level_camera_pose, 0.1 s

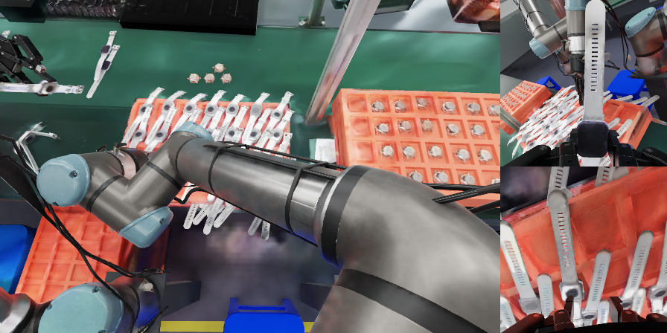R -245 621 287, 11 85 52, -92 -11 38, 42. L -485 476 411, 76 45 -46, -65 51 -57, 35. Camera 737, 0 92 39, 100 1 0
R439655322511585552408489538042 L379619353576545454435551443035

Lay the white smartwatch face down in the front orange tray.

R423651329494581559424458550042 L379619353576545454435551443010
